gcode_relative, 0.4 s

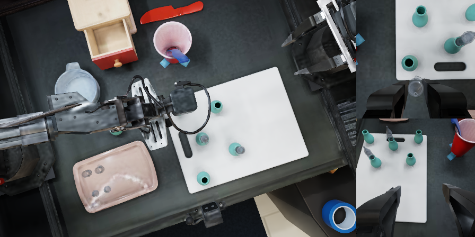R -15 -263 220, -5 76 -65, 100 7 0, 61. L -32 33 113, -2 -37 -93, -100 3 1, 19. Camera -106 25 753, 8 -3 -100, -32 -95 0

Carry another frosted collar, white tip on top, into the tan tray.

T2 G91 G1 X-21.1 Y52.2 Z-13.8 A0.0 B0.0 C0.0 S10.9
